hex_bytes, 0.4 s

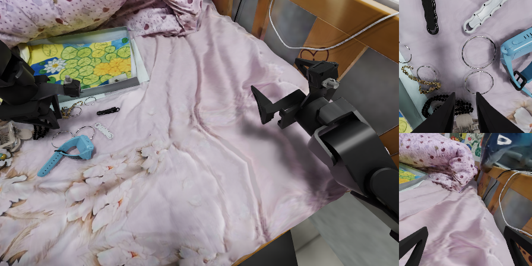R 158 261 274, -41 5 91, 85 -33 41, 99. L -343 354 229, -1 100 -4, 20 -3 -98, 27. Base. Camera 401, 0 87 48, 100 0 0

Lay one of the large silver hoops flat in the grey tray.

80080080080080080001F7DC7F58C97F88027D0BA9800800800
